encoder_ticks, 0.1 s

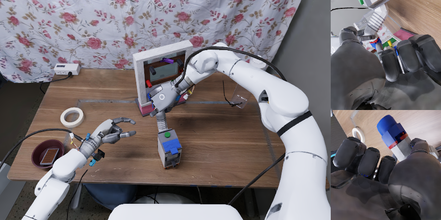R joints 37 -24 -94 -65 -87 60 -46, 529 31 223, 30 14 -94, 32 -95 -4, 37, tips -41 -144 234, -38 -193 236, -13 -144 135, 8 -147 132, 29 -154 129. L joints 87 40 -10 -126 -25 8 -14, 433 138 229, 5 -97 -25, 92 14 -38, 51, tips -65 136 226, -65 198 227, -25 147 126, -5 153 128, 13 161 121. Camera -9 17 968, 59 -1 -81, 1 -100 2
2466,1770,973,1308,1058,2735,1522,37,-41,-144,234,-38,-193,236,-13,-144,135,8,-147,132,29,-154,129,3041,2504,1935,610,1767,2142,1889,51,-65,136,226,-65,198,227,-25,147,126,-5,153,128,13,161,121

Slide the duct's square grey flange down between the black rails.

2463,1769,973,1305,1059,2734,1524,0,-41,-144,234,-38,-192,235,-13,-144,134,8,-147,132,29,-154,129,3041,2504,1935,610,1767,2142,1889,54,-65,136,226,-65,197,227,-25,147,126,-5,153,128,13,161,121
